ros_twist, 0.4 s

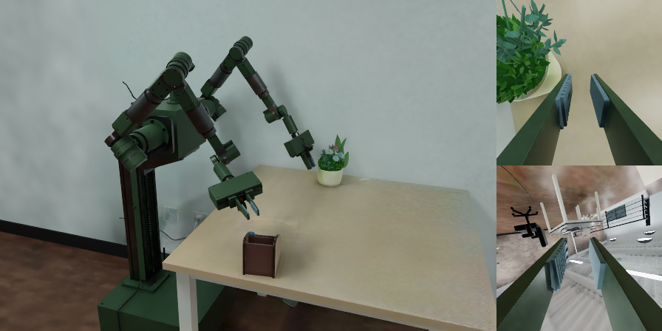R 539 -538 239, 70 -67 -24, 71 67 22, 25. L 542 264 112, 51 -5 -86, -31 -94 -13, 23. Camera 946 -1674 827, -32 88 -34, 94 34 0

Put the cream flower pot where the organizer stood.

right_twist: {linear: {x: -0.056, y: -0.025, z: 0.019}, angular: {x: 0.05, y: 0.09, z: 0.33}}
right_gripper: {position: 0.024}
left_twist: {linear: {x: 0.000, y: 0.000, z: 0.000}, angular: {x: 0.00, y: 0.00, z: 0.00}}
left_gripper: {position: 0.022}
